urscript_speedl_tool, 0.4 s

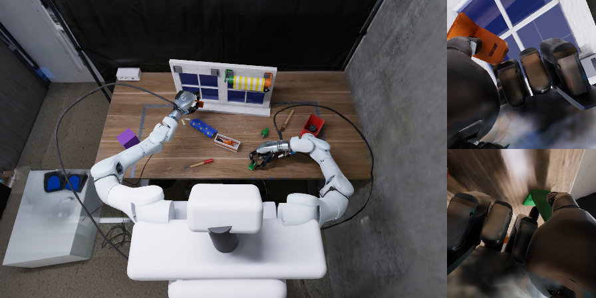R 148 1280 567, -40 77 -50, 67 -12 -73, 20, tips -20 -146 242, -20 -174 242, -5 -142 145, 20 -138 143, 37 -147 131. L -147 1128 869, 32 77 55, 1 -58 81, 4, tips -37 159 225, -38 173 223, -20 155 132, 0 156 130, 15 166 116. Camera 1308, -1 89 46, 100 2 0

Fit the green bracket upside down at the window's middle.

speedl(in_tool([-0.007, -0.003, 0.007, 0.00, 0.00, 0.00]), a=5) # right
rq_move(255) # right
set_thumb([0.009, -0.017, -0.009]) # right
set_index([0.004, 0.017, -0.007]) # right
set_middle([0.000, 0.000, 0.000]) # right
set_ring([0.000, 0.000, 0.000]) # right
set_little([0.000, 0.000, 0.000]) # right
speedl(in_tool([0.000, 0.000, 0.000, 0.00, 0.00, 0.00]), a=5) # left
rq_move(255) # left
set_thumb([0.000, 0.000, 0.000]) # left
set_index([0.000, 0.000, 0.000]) # left
set_middle([0.000, 0.000, 0.000]) # left
set_ring([0.000, 0.000, 0.000]) # left
set_little([0.000, 0.000, 0.000]) # left
